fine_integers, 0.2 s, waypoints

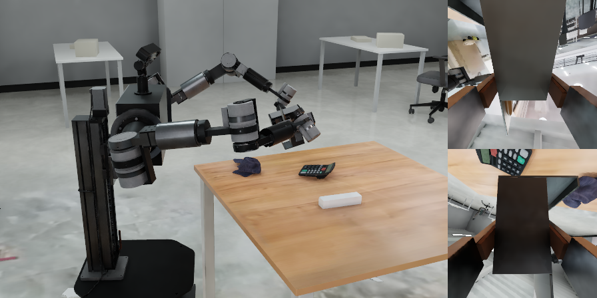R 691 -34 232, 15 85 -51, -95 -2 -31, 51. L 683 16 251, 3 -100 0, 95 2 31, 51. Base. Head -14 36. Camera 336 -1923 851, 3 94 -34, 100 -3 0
69091,-3404,23199,-16792,13708,6072,5139,68316,1590,25148,13293,9898,-9506,5133,0,0,0,-2447,6275

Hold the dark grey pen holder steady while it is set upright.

69062,-3438,22916,-16553,14192,6501,1092,68482,1562,24930,13248,10241,-10033,1056,-1,1,0,-2423,6262
